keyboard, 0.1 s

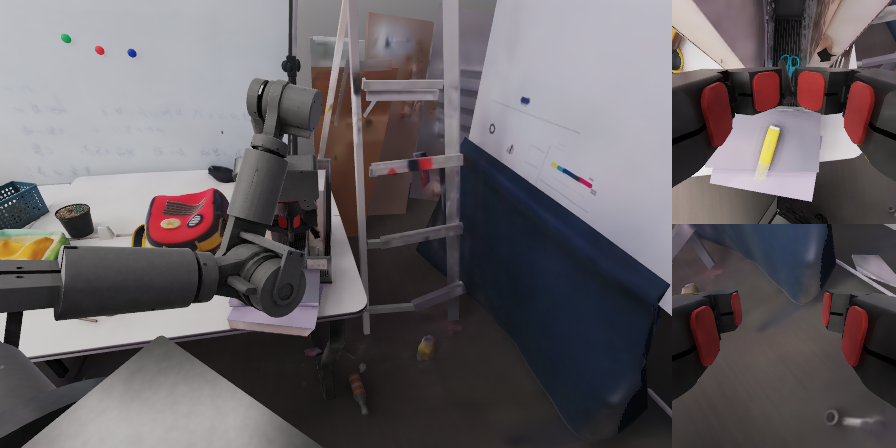R 682 946 279, 40 65 65, 85 0 -53, 106. L -132 536 742, -1 90 44, 100 1 2, 2. Base. Head 31 35. Camera 731, 0 57 82, 100 0 0

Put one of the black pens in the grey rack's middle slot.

L> d1 f11 w6 x2
